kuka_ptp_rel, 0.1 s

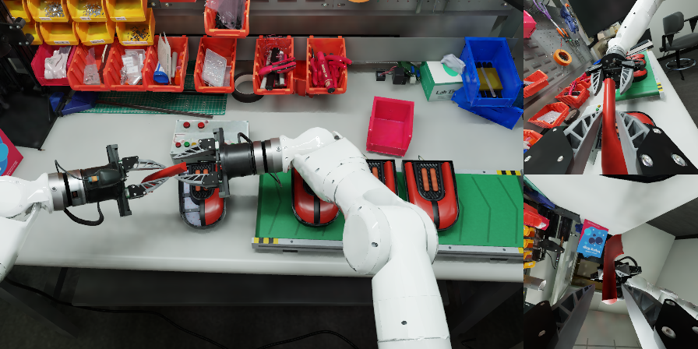R joints 14 -92 -71 -43 -31 46 -72, 531 176 205, -7 100 -5, -95 -8 -31, 39. L joints -14 -21 25 -72 -69 -31 -60, 532 218 180, 35 -89 -30, -86 -19 -47, 19. Camera -9 -12 965, 56 2 -83, -2 -100 -4

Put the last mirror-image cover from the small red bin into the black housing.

R: PTP_REL {A1 0.50, A2 1.59, A3 0.10, A4 -1.21, A5 0.16, A6 0.21, A7 -0.54}
R: GRIP(39.8)
L: PTP_REL {A1 -0.63, A2 1.15, A3 0.20, A4 -2.27, A5 1.14, A6 2.33, A7 2.43}
L: GRIP(6.3)
